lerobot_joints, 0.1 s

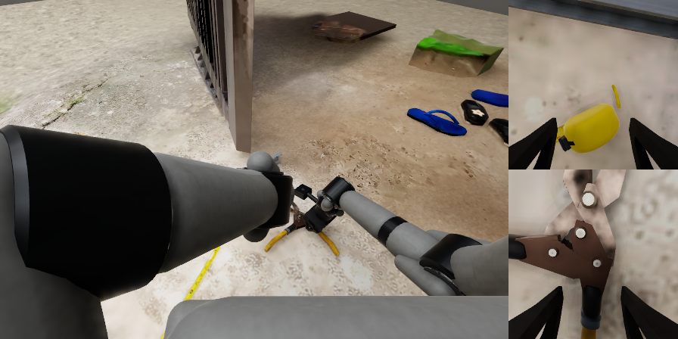R joints -15 14 -31 -70 -8 54 -29, 512 -136 27, 16 14 -98, 66 -75 0, 48. L joints -32 -44 88 -48 -46 15 18, 552 139 77, 34 29 -90, 71 -71 4, 61. Torso joints 15. Base. Camera 66 59 750, 69 0 -72, 0 -100 0
{"right_j1.pos": -15.0, "right_j2.pos": 14.3, "right_j3.pos": -31.0, "right_j4.pos": -70.4, "right_j5.pos": -7.8, "right_j6.pos": 54.3, "right_j7.pos": -28.9, "right_grip.pos": 53, "left_j1.pos": -32.3, "left_j2.pos": -44.1, "left_j3.pos": 88.3, "left_j4.pos": -48.3, "left_j5.pos": -46.2, "left_j6.pos": 15.1, "left_j7.pos": 18.4, "left_grip.pos": 67, "t1.pos": 14.9, "forward.pos": 0.0, "left.pos": 0.0, "turn_left.pos": 0.0}

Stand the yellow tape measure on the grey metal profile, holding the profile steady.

{"right_j1.pos": -15.0, "right_j2.pos": 14.3, "right_j3.pos": -31.0, "right_j4.pos": -70.4, "right_j5.pos": -7.8, "right_j6.pos": 54.3, "right_j7.pos": -28.8, "right_grip.pos": 53, "left_j1.pos": -32.7, "left_j2.pos": -44.1, "left_j3.pos": 89.6, "left_j4.pos": -48.1, "left_j5.pos": -45.7, "left_j6.pos": 13.9, "left_j7.pos": 18.4, "left_grip.pos": 67, "t1.pos": 12.5, "forward.pos": 0.1, "left.pos": 0.0, "turn_left.pos": 0.0}
